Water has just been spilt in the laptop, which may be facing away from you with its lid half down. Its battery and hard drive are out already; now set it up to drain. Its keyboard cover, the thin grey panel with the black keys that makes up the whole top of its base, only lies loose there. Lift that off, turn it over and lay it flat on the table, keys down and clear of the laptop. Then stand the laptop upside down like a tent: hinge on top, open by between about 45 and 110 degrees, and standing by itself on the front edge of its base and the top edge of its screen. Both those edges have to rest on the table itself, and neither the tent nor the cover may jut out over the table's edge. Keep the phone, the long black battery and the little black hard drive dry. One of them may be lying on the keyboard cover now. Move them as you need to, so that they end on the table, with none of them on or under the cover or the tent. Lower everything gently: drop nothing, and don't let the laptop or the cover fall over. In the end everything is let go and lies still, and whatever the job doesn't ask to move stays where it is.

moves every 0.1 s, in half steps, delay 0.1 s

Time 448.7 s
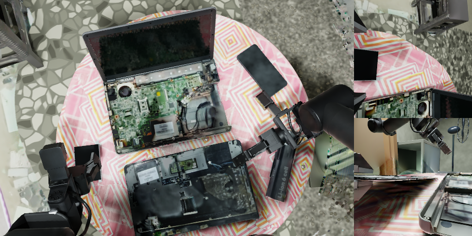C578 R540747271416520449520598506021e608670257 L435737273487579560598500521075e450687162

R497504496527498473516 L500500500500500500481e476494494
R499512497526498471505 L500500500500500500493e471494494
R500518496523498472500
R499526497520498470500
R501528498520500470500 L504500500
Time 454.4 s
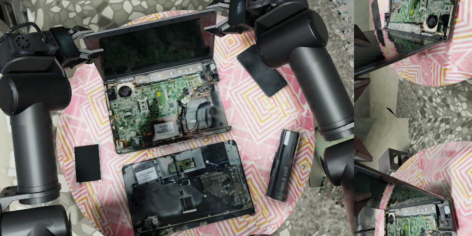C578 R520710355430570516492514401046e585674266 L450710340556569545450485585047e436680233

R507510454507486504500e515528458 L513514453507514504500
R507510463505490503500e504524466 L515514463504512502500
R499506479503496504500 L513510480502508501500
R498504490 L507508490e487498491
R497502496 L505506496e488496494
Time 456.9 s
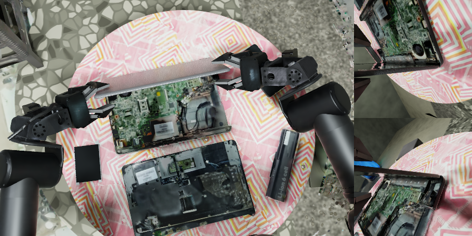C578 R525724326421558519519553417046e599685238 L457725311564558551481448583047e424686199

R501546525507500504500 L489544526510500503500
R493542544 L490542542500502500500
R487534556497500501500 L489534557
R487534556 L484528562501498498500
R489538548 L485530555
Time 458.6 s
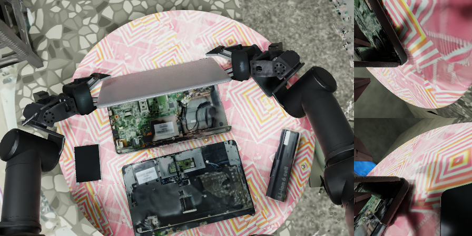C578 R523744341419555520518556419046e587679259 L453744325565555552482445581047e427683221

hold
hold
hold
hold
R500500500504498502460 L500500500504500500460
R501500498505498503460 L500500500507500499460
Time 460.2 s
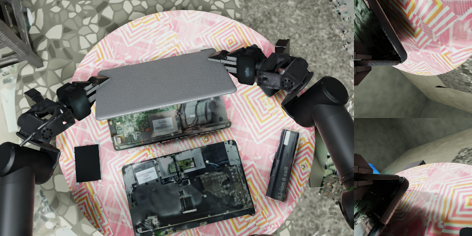C578 R523728338416542533514577438010e597683246 L454728323562542566487422562010e423685207

R506436488539498511491 L505438485541502507490
R506442488537498510491 L505442485539504507490
R504448488536494514491 L503448486536508505490
R504452488533490515491 L503452486533510501490e496498494
R505458491529488513491 L502458487533512501490e494496504
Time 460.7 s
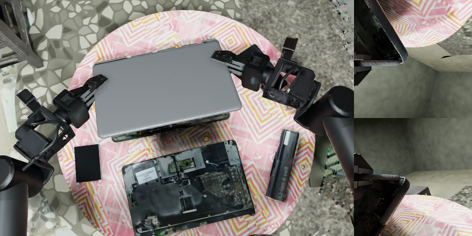C578 R524716334412522541508594467010e602683239 L455716319563523575494406534010e421685199

R505458494530488511491 L501460489533512501490
R507462495530486511491 L500462491530514502490
R507466495529486510491 L497464492530514502490
R507468495529484510491 L497470492531516505490
R507470495530484511491 L496472491531516505490
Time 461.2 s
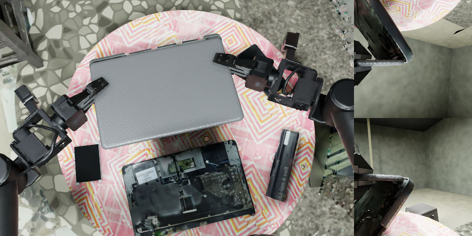C578 R524710330406505533503600492010e604681243 L457709315572505569499400508010e419683201

R509472496529484508491 L495472493531516505491
R510476494530484506492 L496476491532516507491
R512480495531484505492 L494480490531516509491
R511482496533484506492 L494484490531516509491
R509486496533484506492 L494488490533516510491
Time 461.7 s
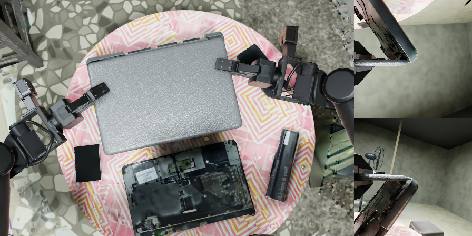C578 R524707325402493517497598519009e605677249 L458706311582493557505402481010e415680206

R510488494534484504492 L494490490534516513491
R511494492537486503492 L495496488534514513491
R511498492538488504492e493500505 L496500487536512514491
R512508490538492504492e490508497 L496508482537510512491
R510512489539494507492 L497512480538508513491
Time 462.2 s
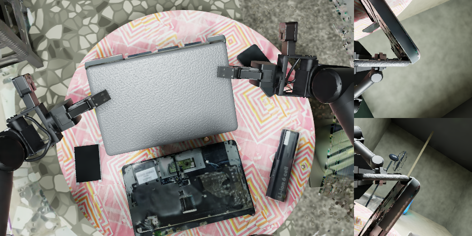C578 R525708321401488500490587548008e604676252 L459707307590488542511413452009e414678209

R514518487538498508492 L498516481539504511491
R513522484538500508492 L497520479539500507491
R514528482537502510492 L498528477539500507491
R514534482537502510492 L498534477539500507491
R513540484536502509492 L498540477535500507491e544524511
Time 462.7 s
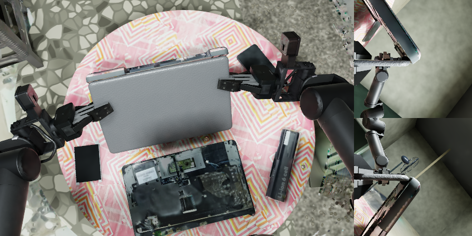C578 R526714316402483492483563575008e599680249 L460714302592483535517437424009e419682209

R512544486534502508492 L497544479533498506491
R510532494521502506492 L495532488523498503491
R508518502512502504492 L493518496513498500491
R506502510507502504492 L492502503507500499491
R506494510 L492496503
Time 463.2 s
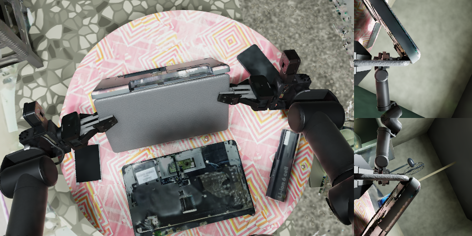C578 R527724312403480489481546586008e590683250 L461723297593480531519453414009e427686213

R506490510 L494492504
R506490510 L495492502
R507490508 L495492502
R507490508 L495494502
R507492508 L496494500
R507494508 L496496500
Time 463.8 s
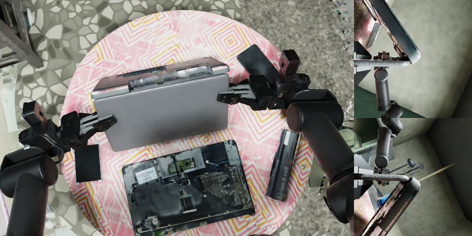C578 R527723312403480489480546587008e589683251 L460723298593480531519454413009e428686214

R507494508 L496496500
R507494508 L496496500
R508494506 L496496500
R508492506 L496496500
R508494506 L496496500
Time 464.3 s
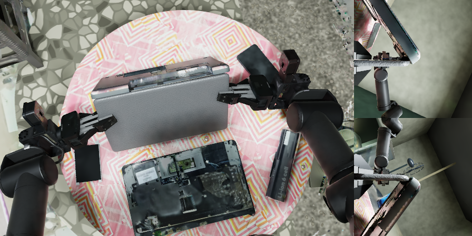C578 R527723312403480489480546587008e589683251 L460723298593480531519454413009e428686214

R508494506 L496496500
R508494506 L496496500
R508494506 L496496500
R508494506 L496496500
R506502505 L498504499
R504510505 L498514499
R503512504 L498516499
R500510504 L499512502
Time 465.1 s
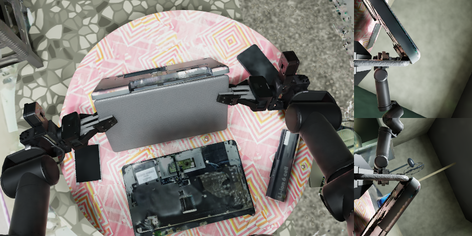C578 R527725312403480489481546587008e587683252 L460725298593480531519454413009e429686215

R502502505 L499506502
R502498505
R503496504
R503496504
R504496502
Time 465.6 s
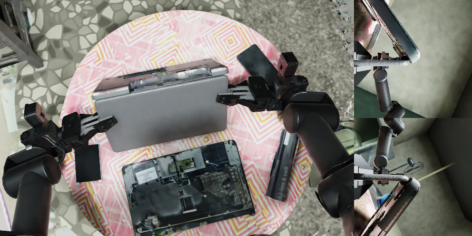C578 R526726312403479489481545587009e585683253 L460726298593480531519454413009e430686217

R504496502
R504498502
hold
hold
hold
hold
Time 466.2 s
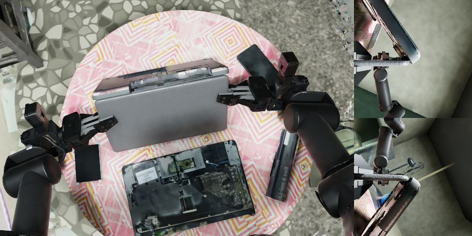C578 R527726312403479489481545587009e585683253 L460726298593480531519454413009e430686217

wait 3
R501498503500500500532 L498500499500500500531
R501498503500500500532 L498500499500500500531
R513502500499500497526 L487502495499498502526
R522508496497500496509 L478504491498498504508
R543506499498500495500 L459504484497500505500
R555504503499500493500 L447502480497500505500
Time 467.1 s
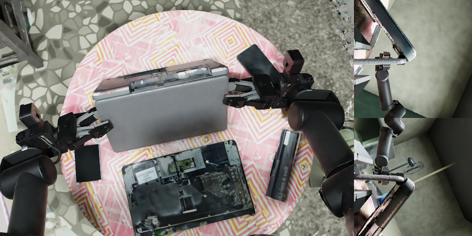C578 R530725313403480489481544588039e588682253 L457725297593481531519455413039e427685216

R565486504498500490500 L437484479495498509500
R565470504499500488500 L438468477495500511500
R556466500500498487500 L449464476495500511500
R542468497499498488500e570472482 L462466483495500509500
R519484494 L482484486e466480478
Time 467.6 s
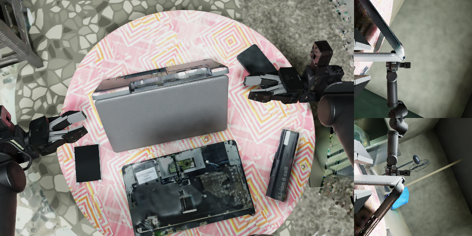C578 R545718316401488490485545588039e601679250 L443718293594488532523454414039e417681208

R504504488 L496498495e482488495
R494510490 L507510495
R496508494 L504506497
R496508495 L501504498
R497510496 L501504498
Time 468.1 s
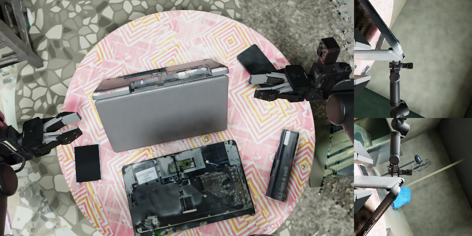C578 R547716315401490489485545588039e606676249 L441717292594490531524455414039e413679205

R497506496 L501504498
R499504497
R499502497
hold
hold
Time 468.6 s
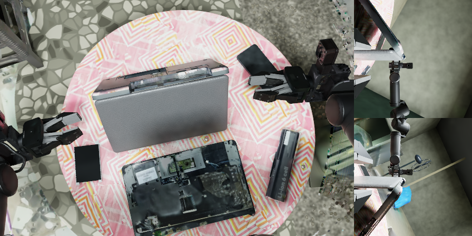C578 R547717315401490489486546588039e606677249 L441717292594490531524454414039e413679205

hold
hold
hold
hold
hold
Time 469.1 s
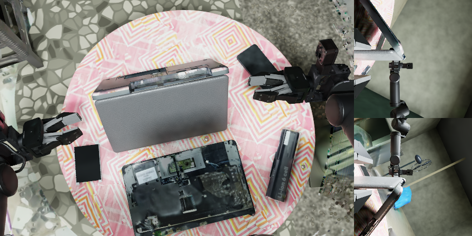C578 R547717315401490489486546588039e606677249 L441717292594490532524454414039e413679205

hold
hold
hold
hold
hold
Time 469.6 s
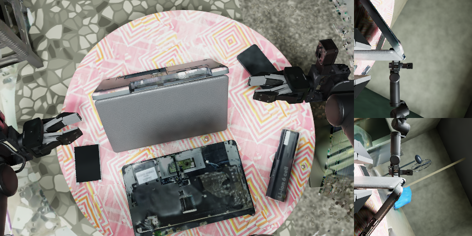C578 R547717315401490489486546588039e606677249 L441717292594490532524454414039e413679205

hold
hold
hold
hold
hold
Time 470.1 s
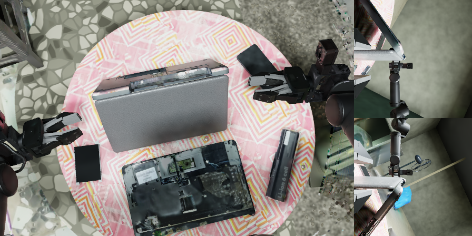C578 R547717315401490489486546588039e606677249 L441717292594490532524454414039e413679205

done
